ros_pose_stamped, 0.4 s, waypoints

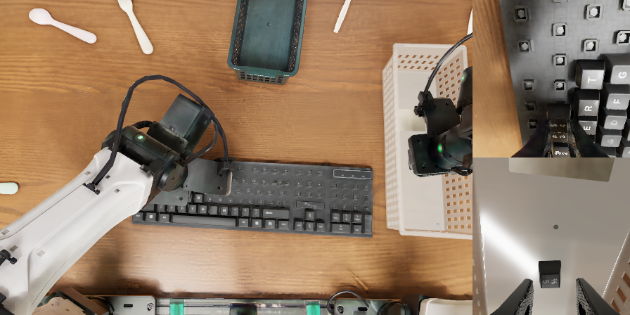R 272 -319 33, 1 -1 -100, 10 -99 1, 30. L 242 121 44, 10 1 -99, -99 8 -10, 14. Camera 133 3 719, 21 2 -98, 1 -100 -2
right_pose: {position: {x: 0.2724, y: -0.3193, z: 0.0327}, orientation: {x: 0.999, y: 0.050, z: 0.003, w: 0.007}}
right_gripper: {position: 0.0299}
left_pose: {position: {x: 0.2422, y: 0.1208, z: 0.0440}, orientation: {x: -0.679, y: 0.732, z: -0.032, w: 0.040}}
left_gripper: {position: 0.0138}

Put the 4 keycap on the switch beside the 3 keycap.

right_pose: {position: {x: 0.2706, y: -0.3173, z: 0.0255}, orientation: {x: 0.998, y: 0.055, z: -0.010, w: 0.002}}
right_gripper: {position: 0.0309}
left_pose: {position: {x: 0.2416, y: 0.1199, z: 0.0446}, orientation: {x: -0.682, y: 0.730, z: -0.033, w: 0.035}}
left_gripper: {position: 0.0081}
